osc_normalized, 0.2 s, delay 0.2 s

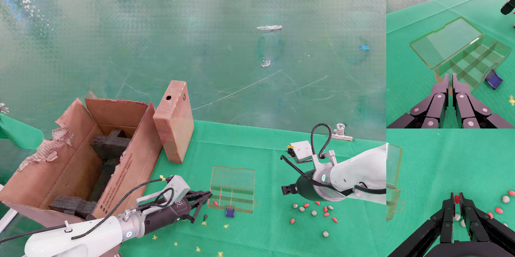R 593 -105 42, 38 14 -91, 33 -94 0, 8. L 532 140 40, 64 -57 -52, -67 -75 0, 4. Camera 227 28 725, 62 24 -75, 22 -97 -12

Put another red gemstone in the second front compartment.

[-0.024, 0.063, 0.024, 0.023, -0.032, 0.035, 1.00, 0.000, 0.000, 0.000, 0.000, 0.000, 0.000, 0.93]
